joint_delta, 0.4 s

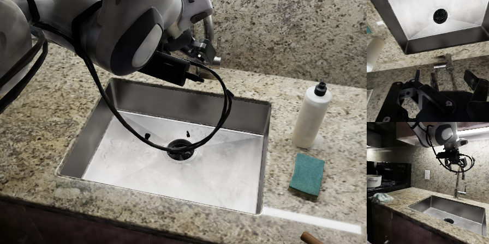R joints -29 -14 12 -133 9 152 -7, 573 -173 287, 51 -14 -85, 27 96 0, 89. Camera -85 -303 807, 66 14 -74, 21 -98 0

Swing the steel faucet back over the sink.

R501505499503501502498499
